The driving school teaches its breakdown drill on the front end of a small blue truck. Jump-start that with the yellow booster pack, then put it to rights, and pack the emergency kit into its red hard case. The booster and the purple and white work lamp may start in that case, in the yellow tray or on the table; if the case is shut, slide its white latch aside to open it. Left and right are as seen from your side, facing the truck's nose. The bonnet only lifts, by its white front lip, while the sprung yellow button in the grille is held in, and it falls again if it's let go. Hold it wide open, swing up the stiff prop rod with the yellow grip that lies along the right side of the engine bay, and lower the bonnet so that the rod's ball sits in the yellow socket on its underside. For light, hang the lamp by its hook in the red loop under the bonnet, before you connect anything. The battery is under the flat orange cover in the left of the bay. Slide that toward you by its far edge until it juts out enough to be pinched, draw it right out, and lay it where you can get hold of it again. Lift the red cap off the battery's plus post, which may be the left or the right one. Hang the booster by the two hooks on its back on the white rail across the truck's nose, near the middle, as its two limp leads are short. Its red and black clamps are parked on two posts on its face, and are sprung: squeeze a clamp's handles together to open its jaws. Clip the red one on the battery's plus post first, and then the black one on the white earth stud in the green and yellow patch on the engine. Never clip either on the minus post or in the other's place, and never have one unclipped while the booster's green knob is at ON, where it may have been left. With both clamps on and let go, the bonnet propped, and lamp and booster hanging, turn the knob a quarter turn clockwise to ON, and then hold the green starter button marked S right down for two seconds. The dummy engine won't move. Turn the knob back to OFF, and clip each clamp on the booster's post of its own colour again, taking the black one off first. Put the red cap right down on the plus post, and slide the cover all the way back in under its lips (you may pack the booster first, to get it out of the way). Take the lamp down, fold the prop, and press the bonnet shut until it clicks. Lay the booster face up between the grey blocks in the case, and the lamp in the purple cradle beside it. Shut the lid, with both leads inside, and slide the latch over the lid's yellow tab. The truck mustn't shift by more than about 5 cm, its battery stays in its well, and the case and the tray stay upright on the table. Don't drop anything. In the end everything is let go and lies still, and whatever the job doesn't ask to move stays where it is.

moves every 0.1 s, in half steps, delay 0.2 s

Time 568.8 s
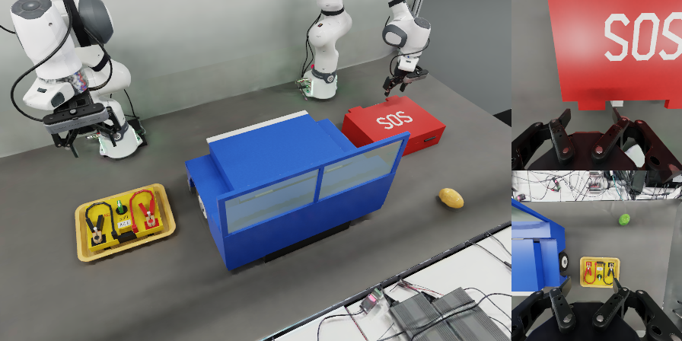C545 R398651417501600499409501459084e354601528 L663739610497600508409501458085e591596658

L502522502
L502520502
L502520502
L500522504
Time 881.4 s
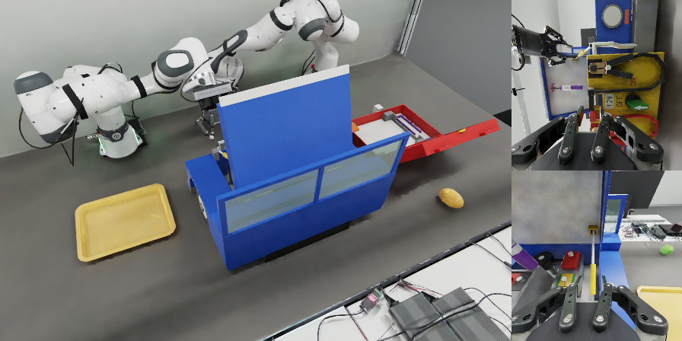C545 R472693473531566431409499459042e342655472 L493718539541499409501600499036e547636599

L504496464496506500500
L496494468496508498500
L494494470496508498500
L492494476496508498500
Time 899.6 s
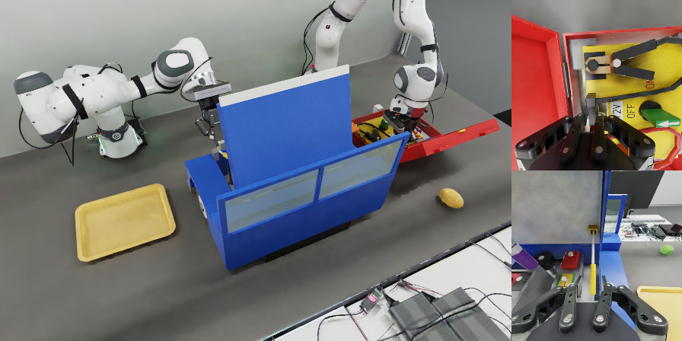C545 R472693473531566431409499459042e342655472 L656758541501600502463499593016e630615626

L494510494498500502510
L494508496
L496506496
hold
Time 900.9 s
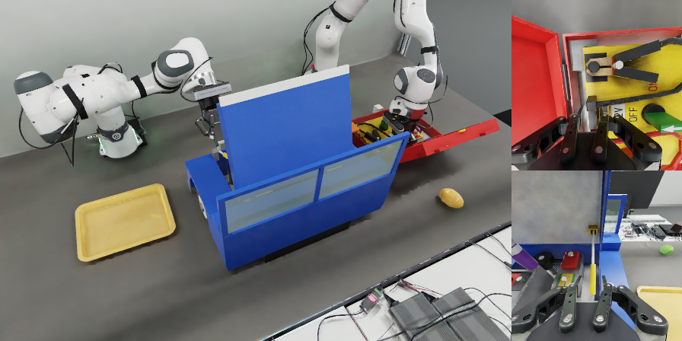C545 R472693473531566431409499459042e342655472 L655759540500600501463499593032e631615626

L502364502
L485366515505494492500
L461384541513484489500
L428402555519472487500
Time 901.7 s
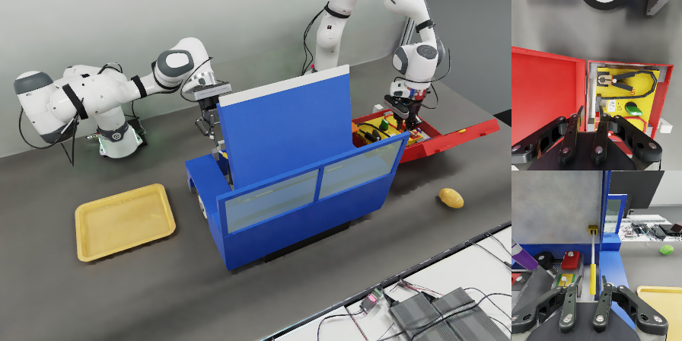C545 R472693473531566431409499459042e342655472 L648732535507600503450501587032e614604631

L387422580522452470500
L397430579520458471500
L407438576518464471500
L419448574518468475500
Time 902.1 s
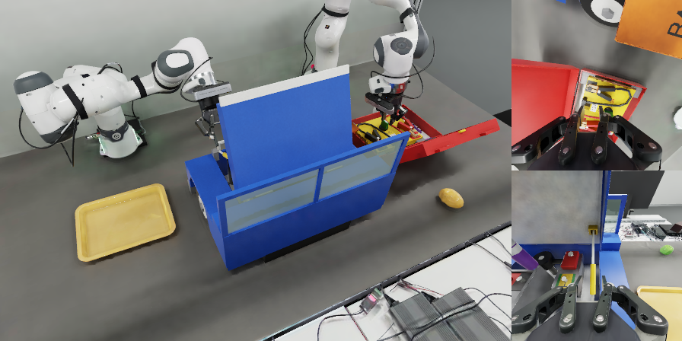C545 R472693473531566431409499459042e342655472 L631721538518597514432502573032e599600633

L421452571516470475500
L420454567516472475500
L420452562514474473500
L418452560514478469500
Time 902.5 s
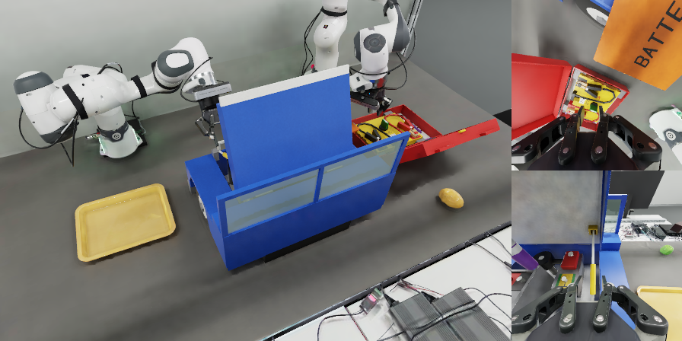C545 R472693473531566431409499459042e342655472 L617713543528593523422508563032e589599636

L420452560512482467500
L424452559512484463500
L453462551510490471500e475500510
L453468549508494469500
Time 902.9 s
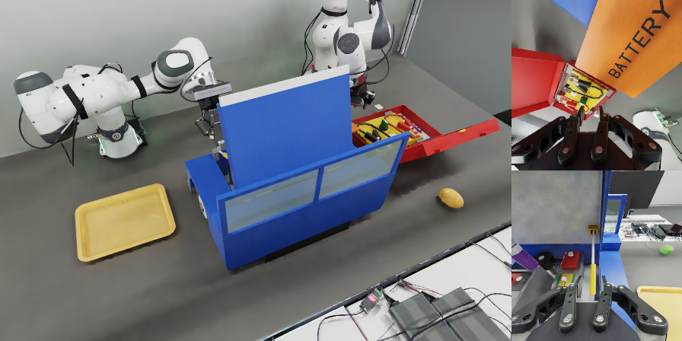C545 R472693473531566431409499459042e342655472 L603708548537588529417516554032e584599636

L449472548508496467500
L441474548508496465500
L427482547503500462500
L419490546501506460500
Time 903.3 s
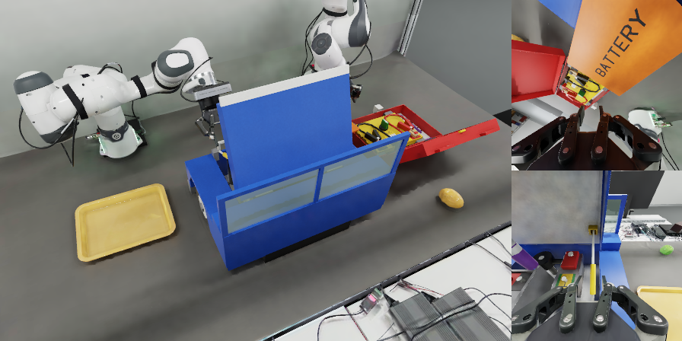C545 R472693473531566431409499459042e342655472 L593703551550581530420530551032e582599636

L438498538502506470500
L442504536498510470500
L448508534494514468500
L450512533490518465500
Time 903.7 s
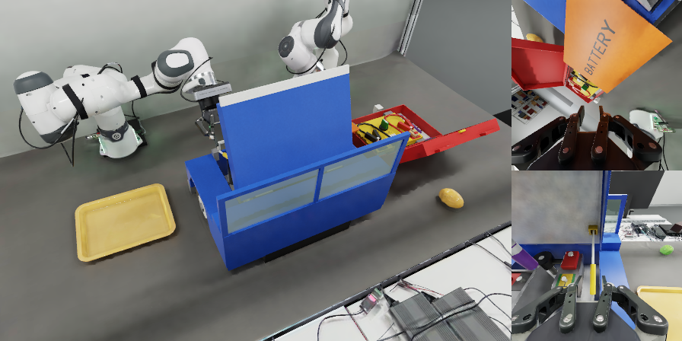C545 R472693473531566431409499459042e342655472 L581701555566571524429548552032e582599634

L448518538487522463500e505516454
L456524537483526463500
L466528536481528463500
L478530532477528463500
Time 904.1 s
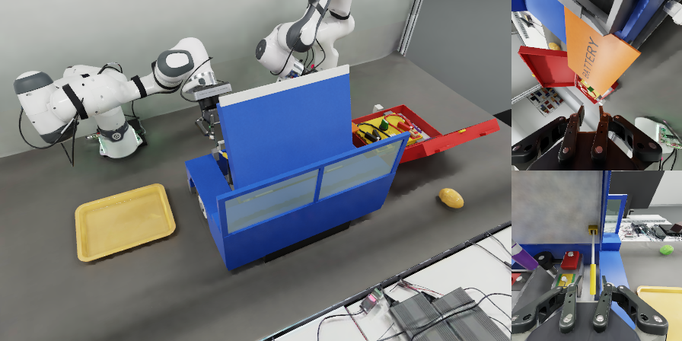C545 R472693473531566431409499459042e342655472 L571702555578562510443564552032e582601628

L486528529476528466500
L492528525474528468500
L497528522474528468500
L501528520472528470500
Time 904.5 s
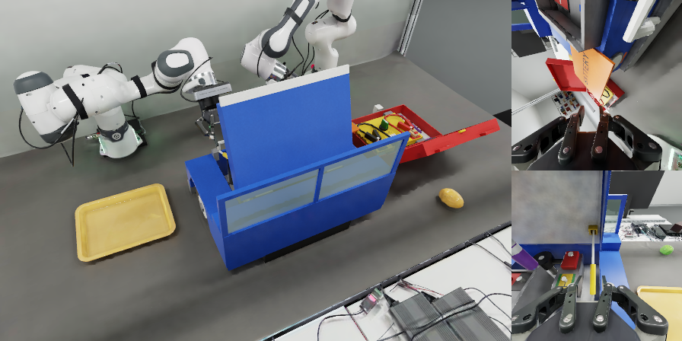C545 R472693473531566431409499459042e342655472 L563707557586550487461579547032e580603623

L505528518470528470500
L507528518468528472500
L509528515466528472500
L511528513464530474500
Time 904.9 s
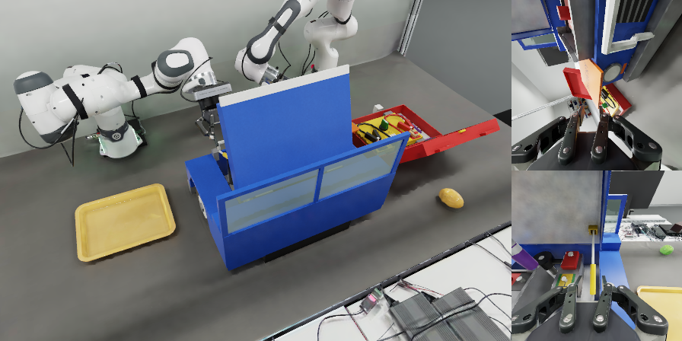C545 R472693473531566431409499459042e342655472 L559712556586536465477590536032e577606618

L513526511466528476500
L519516513477520480500
L521510513479516481500
L523502509481514483500
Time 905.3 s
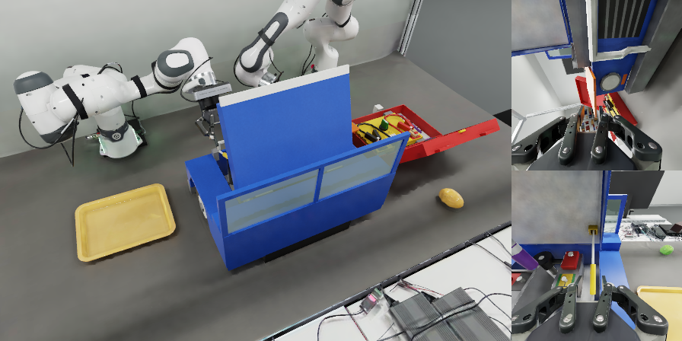C545 R472693473531566431409499459042e342655472 L556717556581521446488597520032e572611611

L522500507479514483500
L523498509481512483500
L521500511481514483500
L521500511481514483500
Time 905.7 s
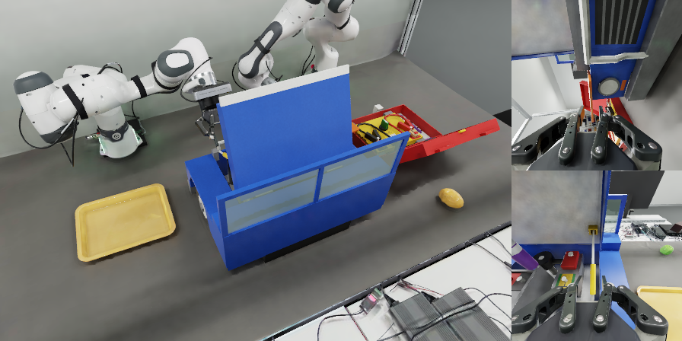C545 R472693473531566431409499459042e342655472 L555721555577512437492599510032e568615607

L521496513487510485500
L523490514493506484500
L525484512497502486500
L525478510499500488500
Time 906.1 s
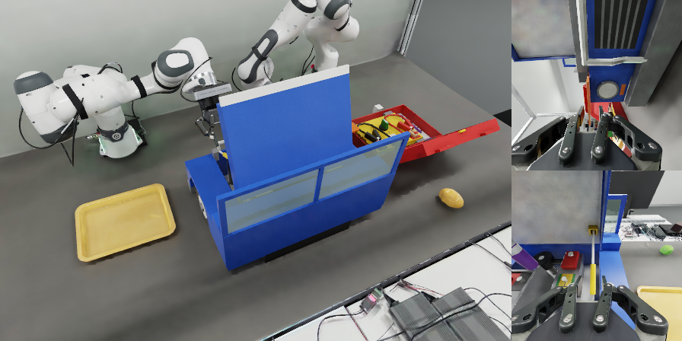C545 R472693473531566431409499459042e342655472 L555723555573505432494600501032e565619603

L527476510499500488500
L527476510499500488500
L525480508499500488500
L518484507501500492500
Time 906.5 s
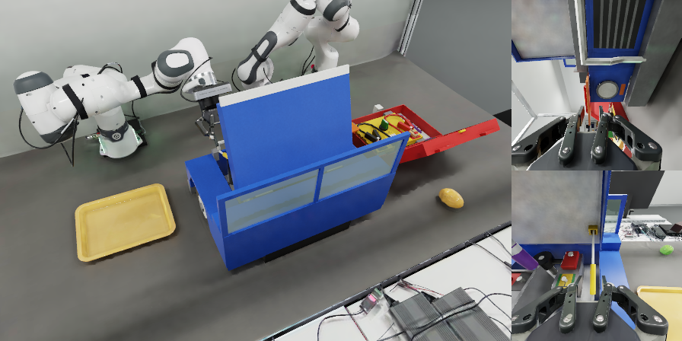C545 R472693473531566431409499459042e342655472 L555723556573503431496600500032e565620602

L512488503
L506490500
L504490498
L502490498
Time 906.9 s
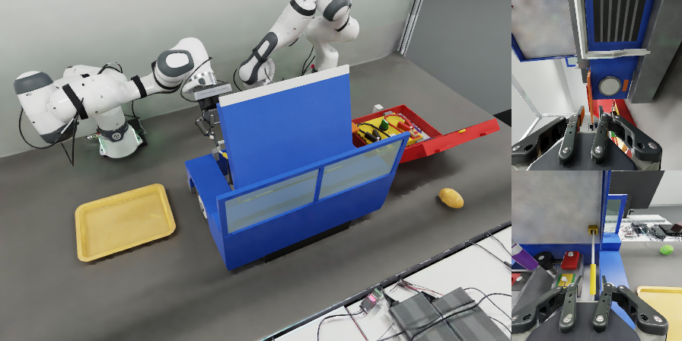C545 R472693473531566431409499459042e342655472 L557722557572500431500600500032e565620602

L502492498
L500496500
hold
L498504504
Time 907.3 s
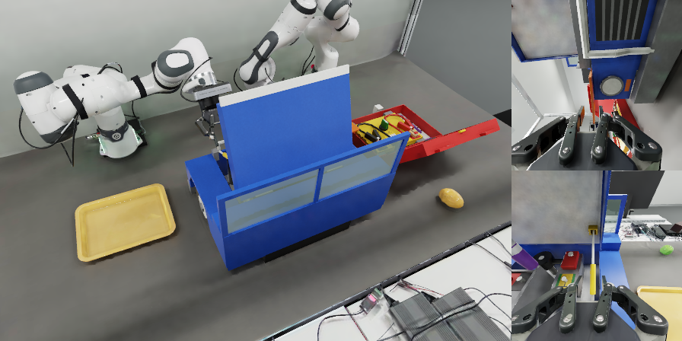C545 R472693473531566431409499459042e342655472 L558721556573499431501600500032e565619603

L498504504
L500504504
L502502502
hold
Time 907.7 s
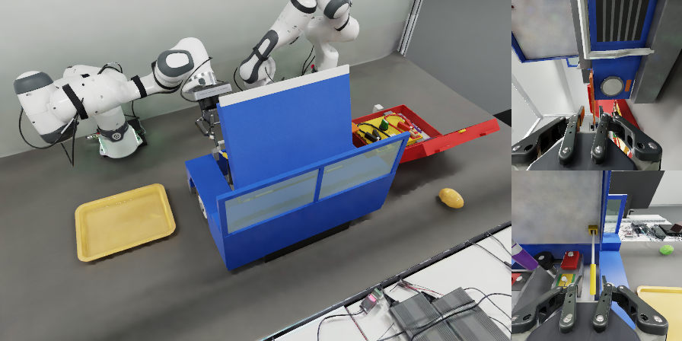C545 R472693473531566431409499459042e342655472 L558721556572500431500600500032e565619604

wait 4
L515500487
L526502474
L528502472
L530502464
L526500462
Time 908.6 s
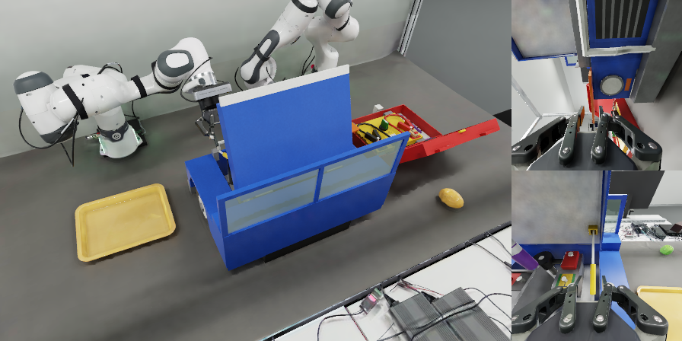C545 R472693473531566431409499459042e342655472 L560721556574501432500600501032e566618604

L521500460498508498500
L512500467498508498500
L510500469498508498500
L506500472498508498500
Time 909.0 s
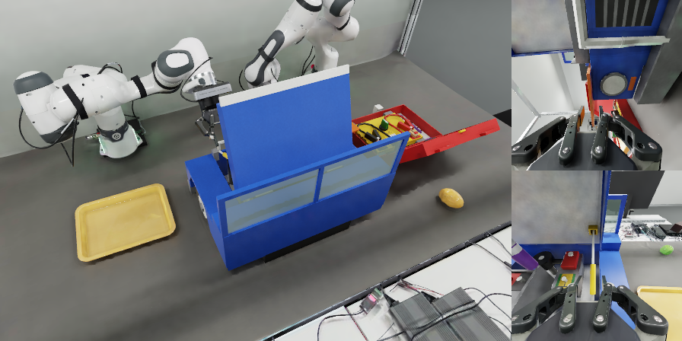C545 R472693473531566431409499459042e342655472 L565721553575502434499600501032e569617604

L506502470498510498500
L508502469498508498500
L510502469498508498500
L508502471498508498500
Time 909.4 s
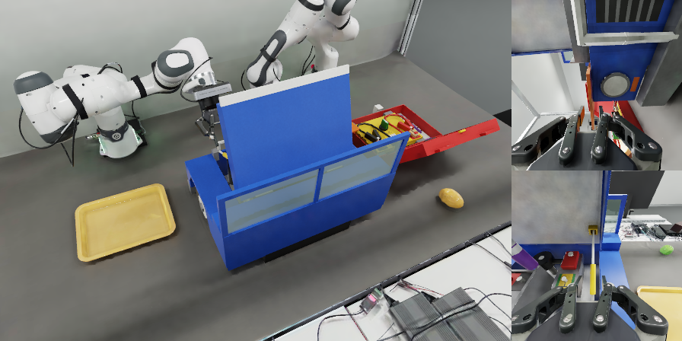C545 R472693473531566431409499459042e342655472 L566721551575501434499600501032e570617604

L504500474498508498500
L499500478498508498500
L497500480498508498500
L495502482498508498500
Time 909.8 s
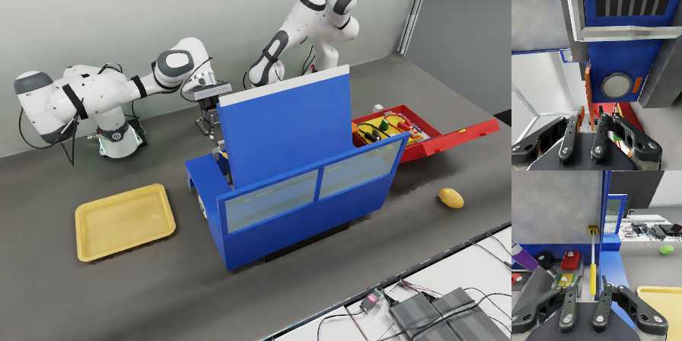C545 R472693473531566431409499459042e342655472 L568721549575501434499600501032e571616604

L495502482498508498500
L497502486498506498500
L497502492
L496502496
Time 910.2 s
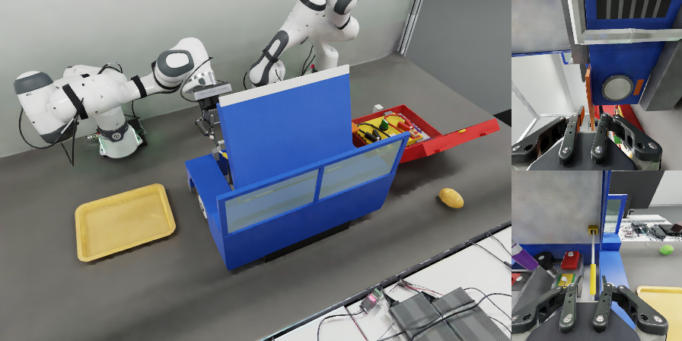C545 R472693473531566431409499459042e342655472 L568721548574501432500600501032e571616604

L496502498
L496502500
L496502500
L496502502
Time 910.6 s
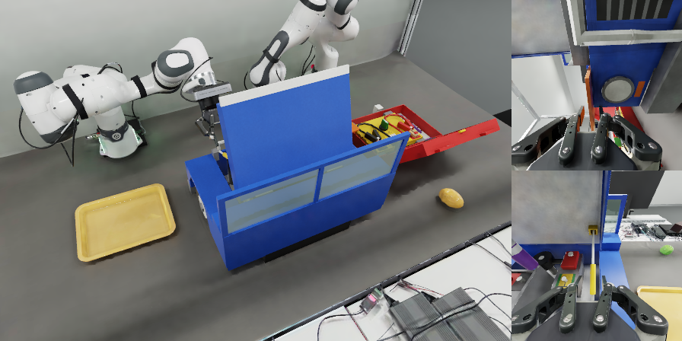C545 R472693473531566431409499459042e342655472 L568721547573500432500600500032e571616604

L496502502
L498502502
L498502500
hold
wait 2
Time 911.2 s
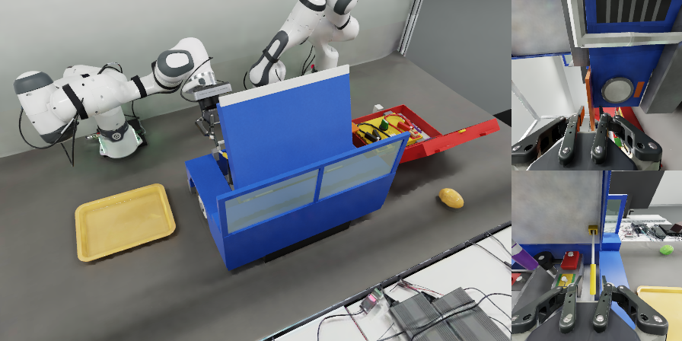C545 R472693473531566431409499459042e342655472 L568721547572500431500600500032e571616604

L500502500500500500468
L500502500500500500468
L500502500500500500468
L500502500500500500484
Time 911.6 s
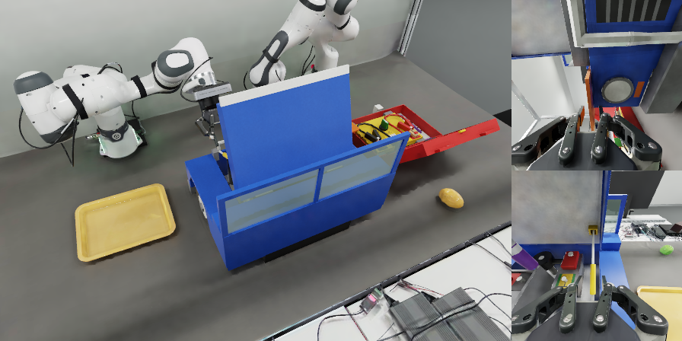C545 R472693473531566431409499459042e342655472 L568721547573500431500600500024e571616604

L500504500500500500493
L500504500500500500493
L500504500500500500493
hold
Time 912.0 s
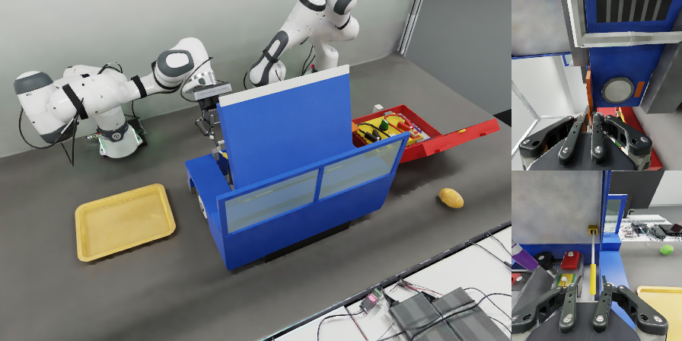C545 R472693473531566431409499459042e342655472 L568721547572500431501600500007e571616604

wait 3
L500486500
L500468500
L500450504
L498430506
L499412520500504502493
L504398536498506500493
L496400560496506498493
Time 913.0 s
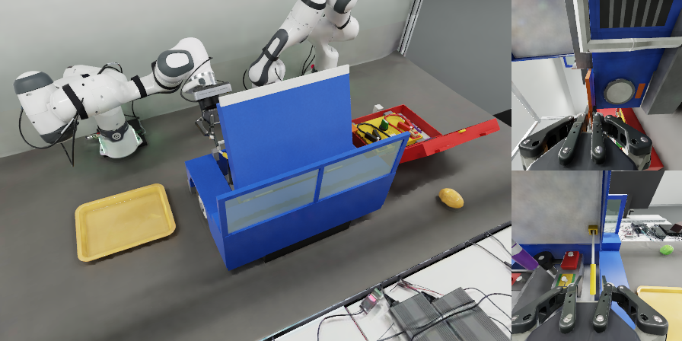C545 R472693473531566431409499459042e342655472 L566719547572501431500600501007e572615607

L487404577494506496493
L478422592494504494493e474440644
L474440594494502496493
L481454575494500496493
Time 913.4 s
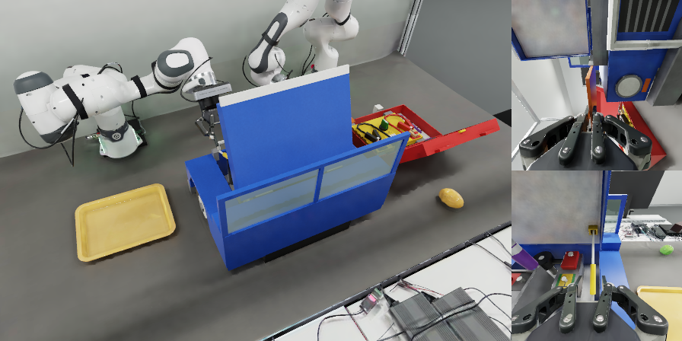C545 R472693473531566431409499459042e342655472 L563711554570503429498600502007e572607619

L477460576
L475464578494498498493
L480464565494498498493
L466462556492496501493
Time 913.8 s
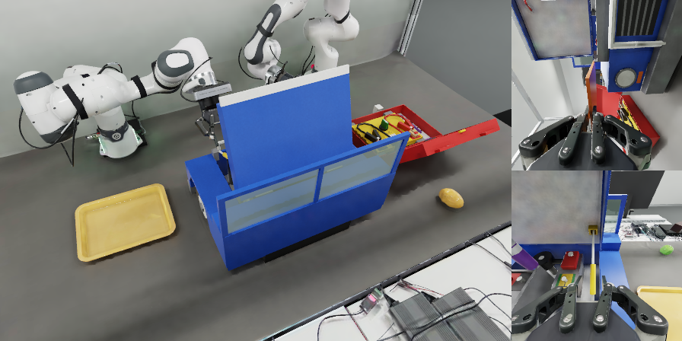C545 R472693473531566431409499459042e342655472 L558708565569502427500600503007e568604627

L451464547492496501493
L430466525492496503493
L412476510496494504493
L434488504498490504493
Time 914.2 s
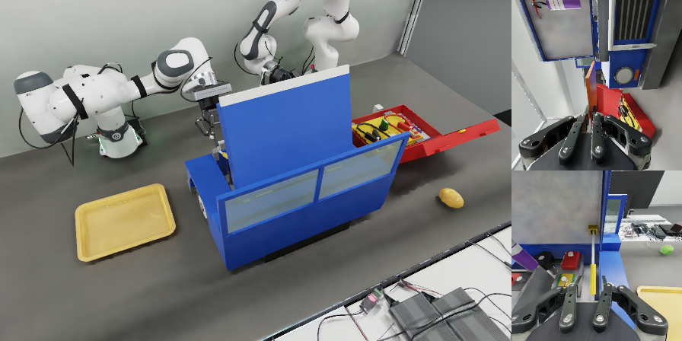C545 R472693473531566431409499459042e342655472 L552705571567500426501600502007e565604629

L435498490502488502493
L433500480504488500493
L441498480504490500493
L428496477502494500493
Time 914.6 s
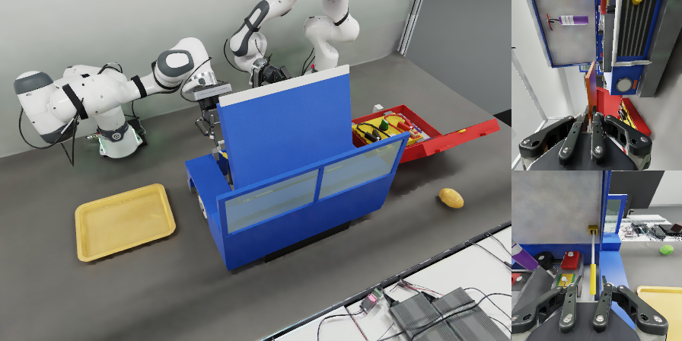C545 R472693473531566431409499459042e342655472 L541703571567501426499600500007e562607624

L420492473
L430488479
L424488477502496498493
L422488477502494498493
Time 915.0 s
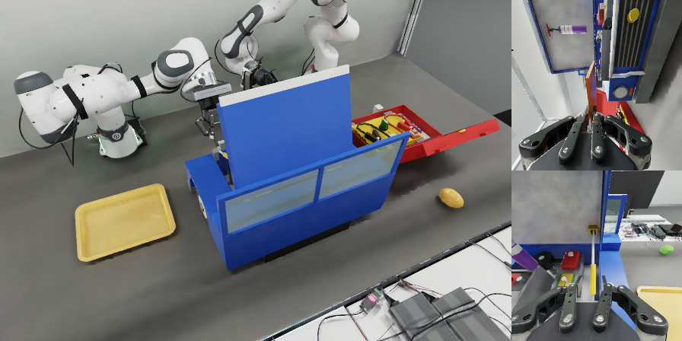C545 R472693473531566431409499459042e342655472 L531704567568502427498600501007e557613617

L430486479502494498493
L436490478502494498493
L447494480
L455494481
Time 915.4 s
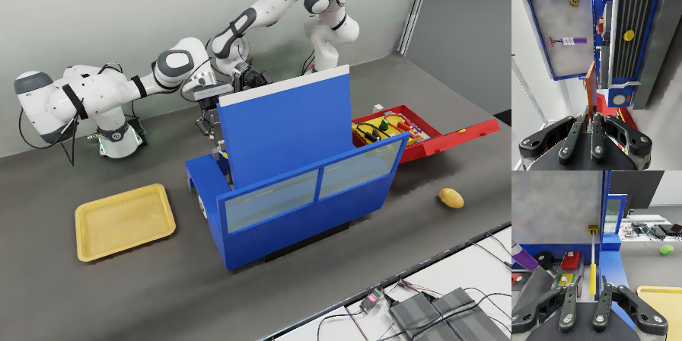C545 R472693473531566431409499459042e342655472 L521704563568503427498600502007e552618613

L467494488
L479496489
L487498491
L493500490
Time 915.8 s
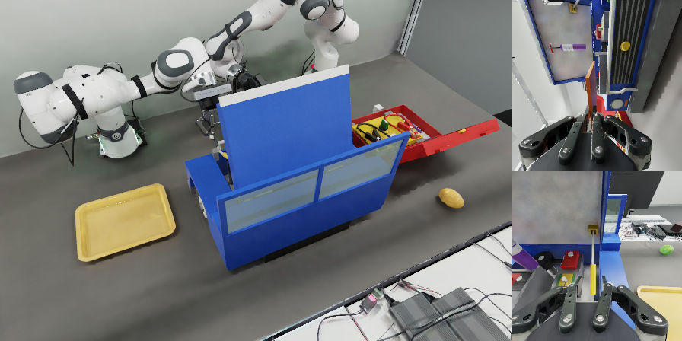C545 R472693473531566431409499459042e342655472 L515706561568504427498600503007e549622611

L495500490
L496496494e494504502
L496496494e494502502
L494498494
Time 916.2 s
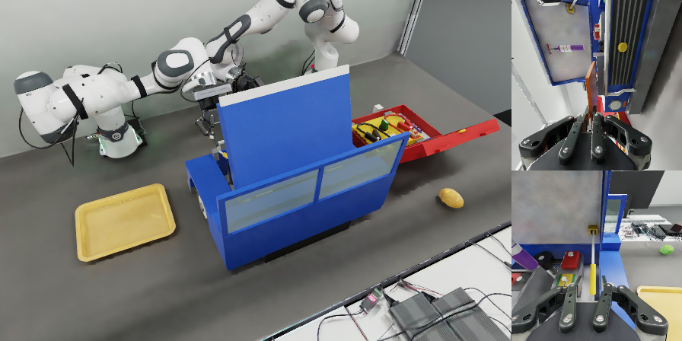C545 R472693473531566431409499459042e342655472 L515708559569503428499600503007e548623609

L492498495
L492496497
L492494497
L492492499
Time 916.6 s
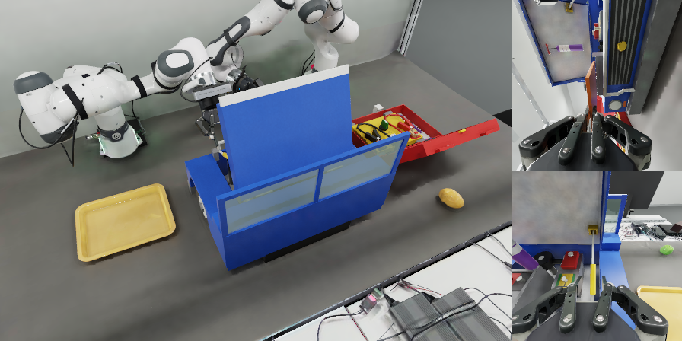C545 R472693473531566431409499459042e342655472 L516709559569502428500600503007e547624609

L492490499
L492490499
L492490499
L494492500
L498494500
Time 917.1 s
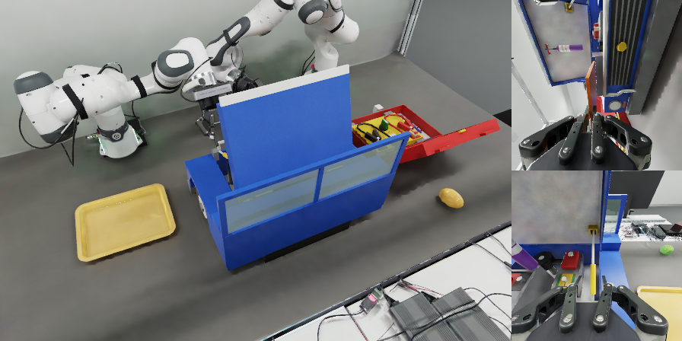C545 R472693473531566431409499459042e342655472 L515709558569503428499600503007e547624609

L500496502
L502498502
L502498502
L502498502
